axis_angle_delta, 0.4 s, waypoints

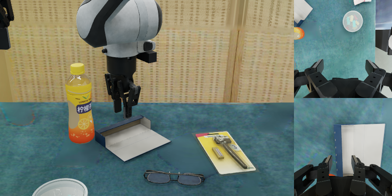R 642 94 76, 0 1 -100, -73 -69 -1, 40. L 335 252 311, 1 0 -100, -100 2 -1, 85. Camera -167 -60 459, 91 10 -39, 11 -99 0

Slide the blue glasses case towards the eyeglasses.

right position: 0.4 0.4 -0.9; rotation: -0.52 0.26 0.81 1.6; gripper: 4.0
